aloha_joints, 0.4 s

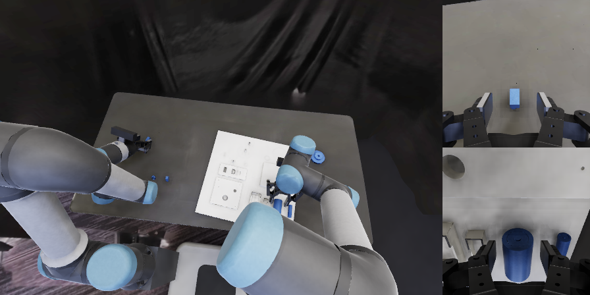R joints -205 -91 137 -113 -97 -16, 277 -263 38, -42 5 -91, -13 -99 0, 47. L joints -183 -66 147 -216 -99 8, 477 322 56, 68 -19 -71, -26 -97 1, 47. Camera 40 -42 951, 44 3 -90, 10 -100 2
[-3.198, -1.147, 2.574, -3.769, -1.720, 0.141, 0.55, -3.575, -1.580, 2.397, -1.972, -1.693, -0.275, 0.55]

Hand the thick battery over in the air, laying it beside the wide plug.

[-3.198, -1.147, 2.574, -3.769, -1.720, 0.141, 0.56, -3.570, -1.569, 2.399, -1.982, -1.697, -0.275, 0.05]
